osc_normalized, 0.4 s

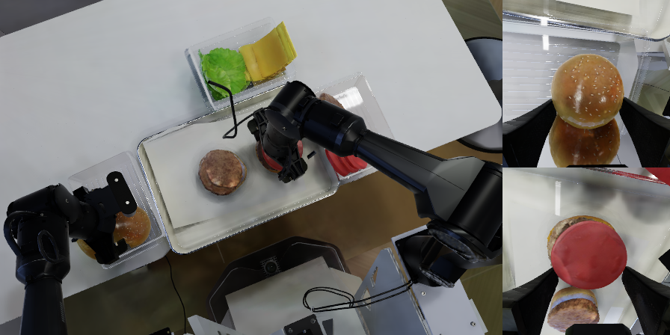R 291 -65 51, -5 9 -99, -98 -20 3, 84. L 258 277 55, -12 -2 -99, -98 -18 12, 80. Camera 162 27 756, 17 -6 -98, -34 -94 0

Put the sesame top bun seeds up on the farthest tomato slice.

[0.003, 0.002, 0.004, 0.000, 0.004, 0.009, -0.99, -0.003, 0.004, 0.046, -0.001, -0.037, 0.000, -0.37]
